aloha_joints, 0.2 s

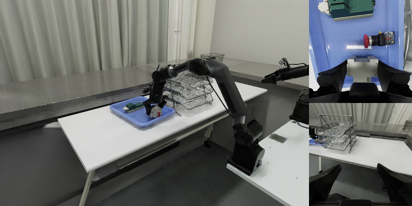R joints 15 22 -14 1 20 -1, 195 -243 196, 88 22 -41, 25 -97 1, 100. L joints 6 129 -99 -3 52 5, 494 335 42, 24 0 -97, 3 -100 1, 74. Camera -235 875 472, 74 -55 -39, -60 -80 0
[0.098, 2.252, -1.725, -0.052, 0.899, 0.093, 0.74, 0.264, 0.376, -0.236, 0.025, 0.355, -0.018, 1.00]

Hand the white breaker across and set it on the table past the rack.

[0.135, 2.061, -1.683, -0.133, 0.960, -0.021, 0.57, 0.442, 0.786, -0.576, 0.065, 0.407, 0.072, 1.00]
